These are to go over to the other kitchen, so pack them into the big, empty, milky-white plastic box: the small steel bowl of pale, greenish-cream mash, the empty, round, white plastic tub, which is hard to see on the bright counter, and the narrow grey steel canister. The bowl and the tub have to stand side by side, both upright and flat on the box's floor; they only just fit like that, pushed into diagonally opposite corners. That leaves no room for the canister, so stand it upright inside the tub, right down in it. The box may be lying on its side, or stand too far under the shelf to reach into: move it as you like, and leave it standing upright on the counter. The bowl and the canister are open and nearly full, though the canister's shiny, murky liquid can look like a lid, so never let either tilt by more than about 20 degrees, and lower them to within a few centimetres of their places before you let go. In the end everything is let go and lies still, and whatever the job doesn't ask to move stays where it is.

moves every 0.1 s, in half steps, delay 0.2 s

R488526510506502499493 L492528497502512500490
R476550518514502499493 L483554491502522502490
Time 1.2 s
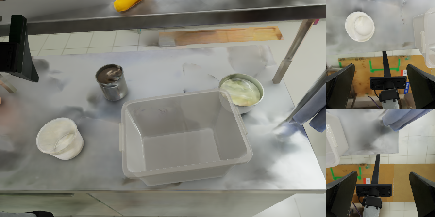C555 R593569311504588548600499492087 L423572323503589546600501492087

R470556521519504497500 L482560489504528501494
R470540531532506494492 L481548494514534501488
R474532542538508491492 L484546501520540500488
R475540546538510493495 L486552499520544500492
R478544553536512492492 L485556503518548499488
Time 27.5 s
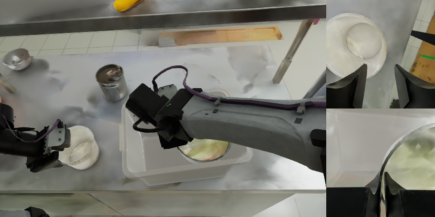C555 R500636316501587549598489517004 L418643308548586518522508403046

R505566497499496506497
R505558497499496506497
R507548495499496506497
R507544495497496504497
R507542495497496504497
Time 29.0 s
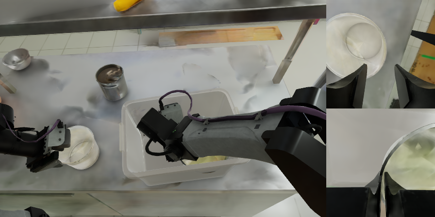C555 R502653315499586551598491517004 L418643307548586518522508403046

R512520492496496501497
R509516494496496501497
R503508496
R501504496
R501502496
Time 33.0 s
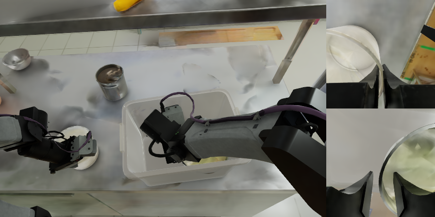C555 R502656314497587550598492520033 L421660308534593514523506403005

R500410500 L504468501
R497412504503500505500 L502470498
R497398504505500507500 L502468502
R502394500503500505500 L501468506
R507386497 L501466508
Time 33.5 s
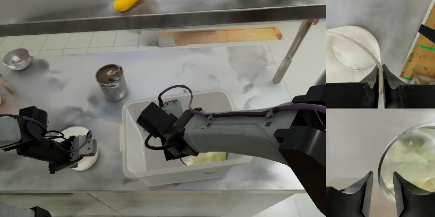C555 R502650314499587548598490520033 L422659307534593513523505403005

R507402497 L500466512
R509402496 L497470514
R513400494 L497474514
R513388494 L498476512
R511402496 L497478514
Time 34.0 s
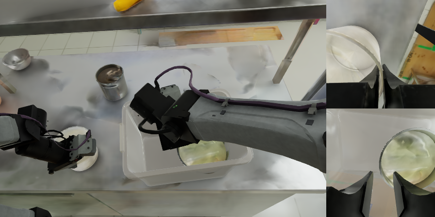C555 R501634315498587549598491520033 L422657306534593512523504403005

R535408496 L497476514
R560418495501502504500 L497480514
R562430497 L499488508
R573444499
R582464495501498504500
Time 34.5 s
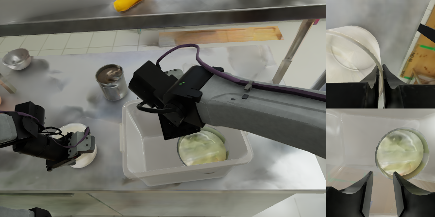C555 R503621316498587549598491518033 L422655308534593514523506403005

R597482491
R572486493499498504500
R565482500503496507500
R565482502502494509500
R581484501502496509500
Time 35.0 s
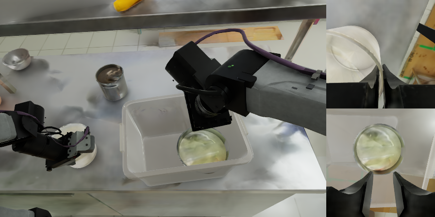C555 R521615317501587549599492514033 L422654307534593514523506403005

R562480503506496509500
R556480504508494510500
R560484505506492509500
R574486505506494509500
R560484505507494507500
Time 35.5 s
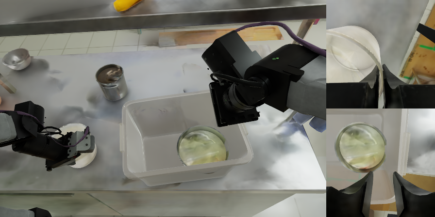C555 R536614318501588547599493511033 L422654307534593514523506403005

R556484504509492508500
R558484505509490508500
R575488503509492508500
R558486505509492508500
R554484506509490508500
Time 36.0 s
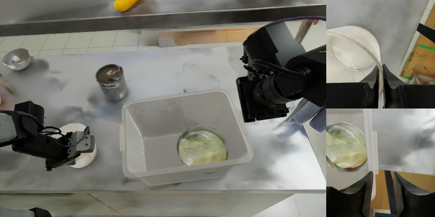C555 R551613319501589546599494508033 L422654308534593514523506403005

R556486506509490508500
R568486506509492508500
R555486502509492506500
R542486502509488506500
R533488500509488506500
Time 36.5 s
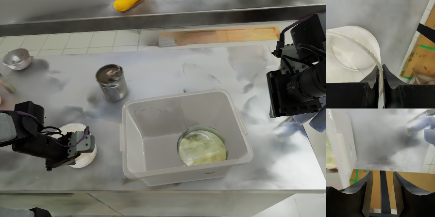C555 R567612321501589546600496505033 L422654308534593514523506403005

R533488500509490506500
R528488501509490506500
R518488499509490504500
R512486500509490504500
R510486500509492504500
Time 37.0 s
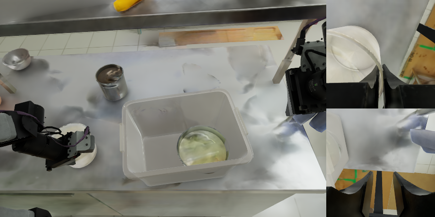C555 R576612321500589546600498505033 L422654308534593514523506403005

R512486502509492504500
R512486502509492504500
R510486502509492504500
R506486503509494504500
R500486502509494504500
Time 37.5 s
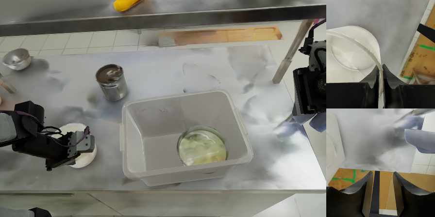C555 R580612321499589546600498506033 L422654308534593514523506403005

R495486503509494504500
R493486503509494504500
R495486503509494504500
R495486503509494504500
R495486503510494502500
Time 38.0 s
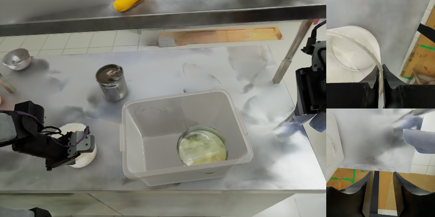C555 R581612321498589546600499507033 L422654308534593514523506403005

R495488503508496501500
R497494504
hold
R500506502
R500506500
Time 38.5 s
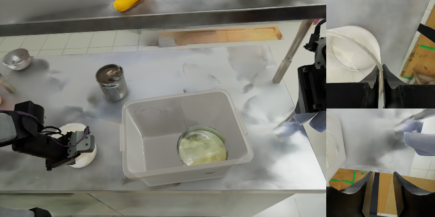C555 R580609321496587549600500509033 L422654308534593514523506403005

R500504500
hold
hold
R495502485 L502476498
R489502470 L504452499
R487500461 L517428495
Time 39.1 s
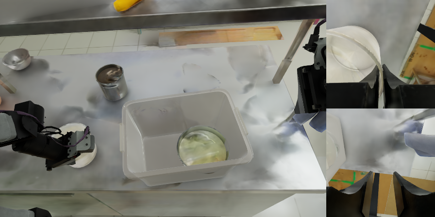C555 R580610321496587550600500509033 L422654308534593514523506403005

R484494463 L533412486
R484496467 L542414473
R487502473 L545420466491496496497
R494504479494504499500 L544422461488494498497
R497504483494504499500 L543422463488494498497
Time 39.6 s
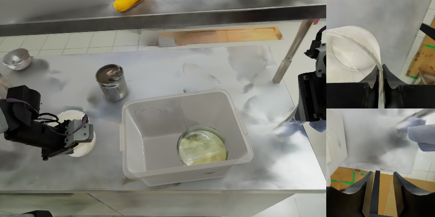C555 R578609317495585552599500510033 L425642312533593518521512403005

R499504486494504499500 L543418465488492498497
R499504486494504499500 L543420465488492500497
R499504486494504499500 L541424463488492500497
R501504486494504499500 L541424463489492502497
R502504488494504497500 L541426465491490502497
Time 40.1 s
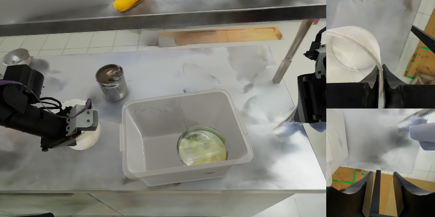C555 R578609316494585552599500510033 L434626311535592517520511403005

R503504492 L541428467491490504497
R503502496 L544432469493490505497
L546438472493490505497
L545444474495490507497
L551456477495490507497
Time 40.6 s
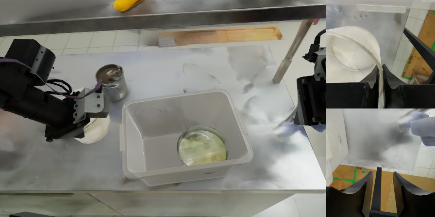C555 R577610314496587550600500509033 L446612309538591515519509402005

L558468482495490507497
L559480486495490507497
L562488493495490507497
L565492500499490508497
L566494504501492506497
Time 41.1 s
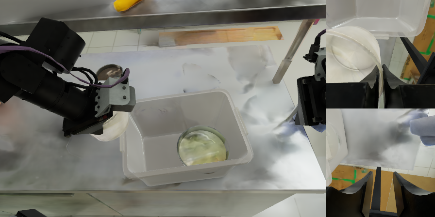C555 R577610314496587549600499508033 L463603305538592512515506401005

L572496509503492505497
L574496516506492503497
L574494520508492501497
L551494522510492502497
L543494522510490500497
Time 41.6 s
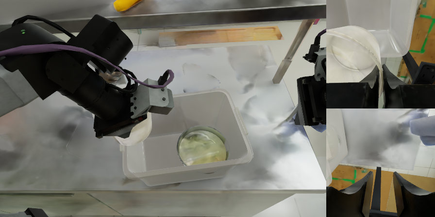C555 R577610314496587549600499508033 L479603302536593506512502401005

L537494521510492500497
L539496519510494500497
L535496519510494500497
L529496520510494500497
L525494519510494500497
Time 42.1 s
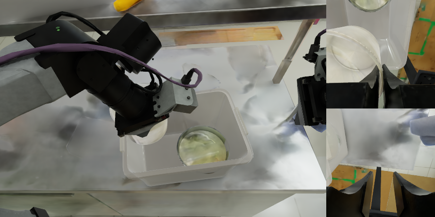C555 R577610314496587549600499508033 L488603303536593506512502401005

L523494520510494500497
L521494518510494500497
L521496518510494500497
L519494518510496500497
L515494519510496500497
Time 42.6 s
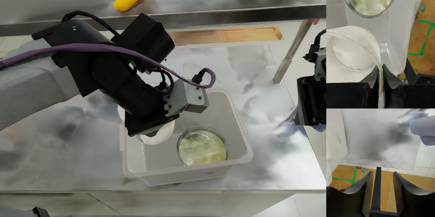C555 R577610314496587549600499508033 L492603303536593506512502401005

L509494520510494500497
L505494519510494500497
L505494517510494502497
L505494517510494502497
L505494517510494500497
L501496514508496499497
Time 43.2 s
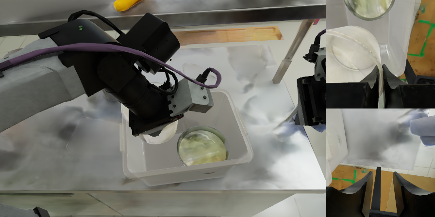C555 R577610314496587549600499508033 L494603303536593506512502401005

L500498510506498499497
L499498506
hold
hold
hold
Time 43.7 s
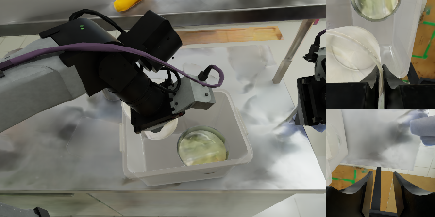C555 R577610314496587549600499508033 L494603305536593511513506401005

hold
L497530504
L497560508
L492582511500500502497
L494586513
L498582524
L499584528507502497497
